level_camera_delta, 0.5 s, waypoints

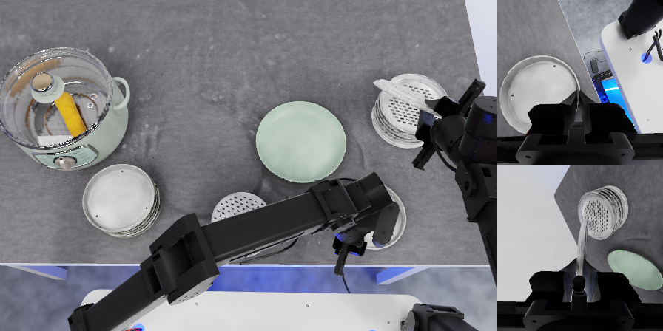R 306 673 384, -9 54 83, -41 74 -53, 9. L 207 860 173, 41 90 -15, -37 1 -93, 2. Camera 884, -2 93 37, 100 2 0

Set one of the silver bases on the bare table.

R500500500500500500491 L501503495497501499498
